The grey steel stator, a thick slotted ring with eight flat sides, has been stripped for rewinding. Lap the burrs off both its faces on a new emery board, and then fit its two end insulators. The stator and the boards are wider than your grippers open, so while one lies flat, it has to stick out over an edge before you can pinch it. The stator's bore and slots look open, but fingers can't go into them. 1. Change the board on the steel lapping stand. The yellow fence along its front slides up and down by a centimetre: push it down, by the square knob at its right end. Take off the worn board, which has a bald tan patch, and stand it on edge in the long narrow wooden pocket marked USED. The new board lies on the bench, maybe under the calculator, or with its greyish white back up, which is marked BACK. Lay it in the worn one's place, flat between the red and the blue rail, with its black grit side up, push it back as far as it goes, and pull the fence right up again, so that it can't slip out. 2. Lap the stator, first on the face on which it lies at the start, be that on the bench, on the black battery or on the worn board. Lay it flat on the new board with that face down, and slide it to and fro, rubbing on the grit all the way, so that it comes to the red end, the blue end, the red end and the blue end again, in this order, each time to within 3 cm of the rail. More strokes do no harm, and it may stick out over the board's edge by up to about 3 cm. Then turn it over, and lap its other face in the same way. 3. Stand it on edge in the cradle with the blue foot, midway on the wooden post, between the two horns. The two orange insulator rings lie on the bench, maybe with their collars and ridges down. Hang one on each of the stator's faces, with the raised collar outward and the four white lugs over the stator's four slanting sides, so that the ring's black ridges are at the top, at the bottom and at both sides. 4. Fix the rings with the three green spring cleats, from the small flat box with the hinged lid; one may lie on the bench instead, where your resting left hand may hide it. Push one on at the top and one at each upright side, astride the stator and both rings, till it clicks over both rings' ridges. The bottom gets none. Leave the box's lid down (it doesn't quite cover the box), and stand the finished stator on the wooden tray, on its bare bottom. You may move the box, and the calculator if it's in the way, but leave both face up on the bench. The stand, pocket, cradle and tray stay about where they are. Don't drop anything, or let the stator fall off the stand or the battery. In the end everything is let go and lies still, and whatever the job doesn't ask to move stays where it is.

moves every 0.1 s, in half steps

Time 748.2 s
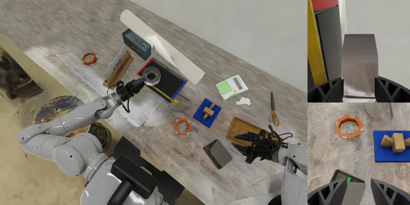C570 R586689276453582534558500581029e586648183 L487705359580501560501400500038e370685276

L501514497
L501510497
L502510499
L502508499
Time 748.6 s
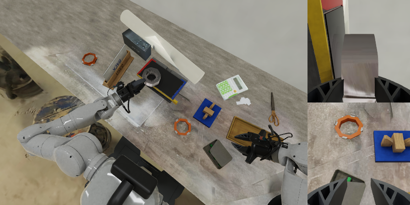C570 R586689276453582534558500581029e586648183 L487707359580501560501400500038e370685276

L501508497
L502508496
L502510496
L501508497
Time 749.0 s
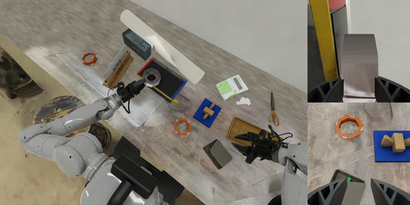C570 R586689276453582534558500581029e586648183 L487709359580501560501400500038e370686276

L501508497
L502508496
L502508496
L502508496
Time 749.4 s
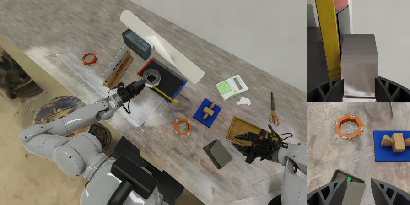C570 R586689276453582534558500581029e586648183 L487710359580501560501400500038e370686276

L501508497
L501508497
L501508497
L501506497
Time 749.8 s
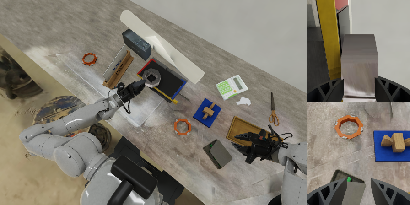C570 R586689276453582534558500581029e586648183 L487710359580500560500400500038e371687276

L501506497
L501506497
L501506497
L501506497
L501506497
L501508497
L501510497
L501510497
L501510497
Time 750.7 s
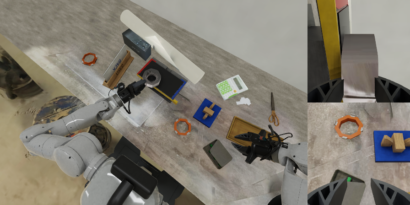C570 R586689276453582534558500581029e586648183 L487710359580499560500400499038e371687276

L501510497
L498510497
L498508497
L498508497
L499510498
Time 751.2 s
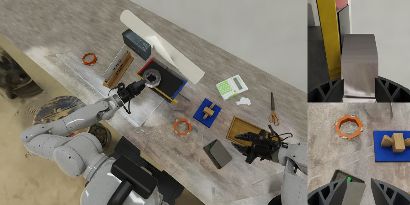C570 R586689276453582534558500581029e586648183 L487710359580499560500400499038e371687276

L499508498
L499510498
L499510498
L499510498
L499508498
L499508498
L499508498
L499508498
L499508498
L499508498
L499508498
L499508498
L501506497
L497506502
L494504509
L492504513
L491502515
L490502514
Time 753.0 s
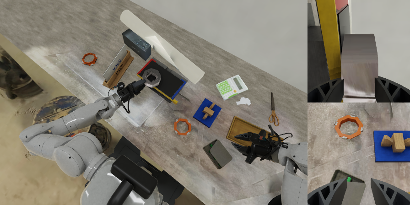C570 R586689276453582534558500581029e586648183 L487710359581500558500400500038e371687277

L487502516
L487502516
L487502516
L487502513
